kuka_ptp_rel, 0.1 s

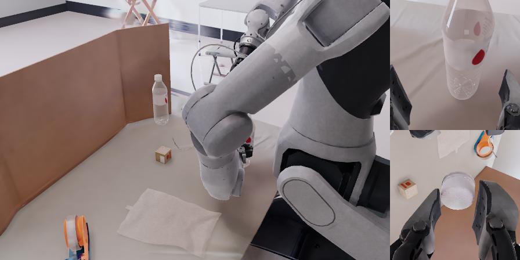R joints 22 -52 -56 -113 -110 6 -20, 323 -16 306, -6 78 -63, -12 62 78, 32. L joints 52 -54 25 -76 47 3 50, 271 34 149, 30 -95 -12, -95 -31 1, 94. Camera -118 891 779, 46 -71 -53, -84 -54 0

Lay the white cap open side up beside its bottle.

R: PTP_REL {A1 -5.67, A2 1.08, A3 1.80, A4 4.56, A5 1.57, A6 8.63, A7 -2.27}
R: GRIP(0.0)
L: PTP_REL {A1 -3.37, A2 2.09, A3 -0.27, A4 -1.71, A5 0.87, A6 -4.11, A7 0.09}
L: GRIP(68.5)
